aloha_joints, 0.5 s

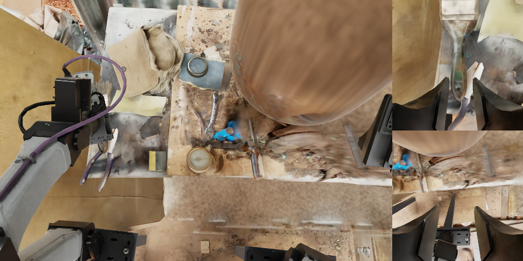R joints -20 65 90 -77 -12 -15, 222 -281 317, 63 -1 -78, -1 -100 0, 49. L joints 3 74 36 -23 -6 -12, 268 254 54, 49 13 -86, 28 -96 1, 33. Camera 55 1 778, 32 2 -95, 11 -99 1
[0.048, 1.294, 0.635, -0.393, -0.111, -0.213, 0.37, -0.345, 1.139, 1.576, -1.352, -0.209, -0.257, 0.57]

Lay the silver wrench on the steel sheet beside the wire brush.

[-0.235, 1.275, 0.740, -0.481, -0.224, -0.373, 0.37, -0.345, 1.139, 1.576, -1.352, -0.209, -0.257, 0.57]
